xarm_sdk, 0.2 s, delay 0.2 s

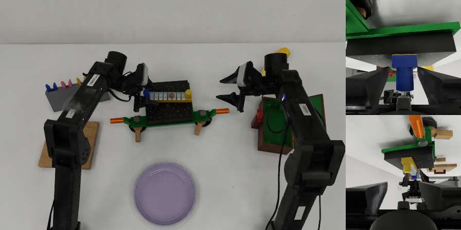R 466 -162 151, 24 84 -48, -96 26 -2, 57. L 481 59 86, 2 -79 -61, 100 0 3, 53. Camera -18 -20 885, 47 2 -88, 1 -100 -2
right.set_servo_cartesian([466.5, -161.8, 151.4, -177.7, 61.3, -103.3])
right.set_gripper_position(552)
left.set_servo_cartesian([481.1, 58.8, 86.1, 177.5, 52.6, 88.2])
left.set_gripper_position(510)

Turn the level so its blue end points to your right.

right.set_servo_cartesian([478.3, -86.6, 133.3, -179.0, 53.2, -90.3])
right.set_gripper_position(560)
left.set_servo_cartesian([477.3, 95.1, 117.8, 180.8, 52.2, 91.2])
left.set_gripper_position(516)
